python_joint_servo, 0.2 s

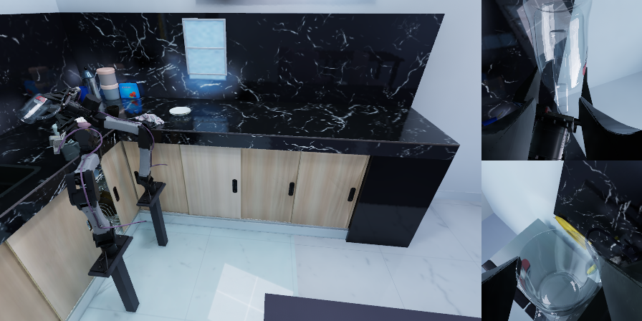R joints 9 77 92 22 -14 74, 355 -99 259, 73 36 59, 67 -16 -73, 80. L joints -65 80 76 57 -56 -53, 262 -38 193, 89 4 45, -46 16 88, 45. Camera -712 956 649, 10 -85 -52, -99 -12 0
right.servo_j([0.162, 1.346, 1.608, 0.383, -0.242, 1.295])
right.gripper.move(0.080)
left.servo_j([-1.131, 1.389, 1.318, 1.003, -0.971, -0.924])
left.gripper.move(0.045)

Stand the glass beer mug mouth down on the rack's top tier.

right.gripper.move(0.039)
left.servo_j([-1.098, 1.404, 1.352, 0.956, -0.923, -0.990])
left.gripper.move(0.046)
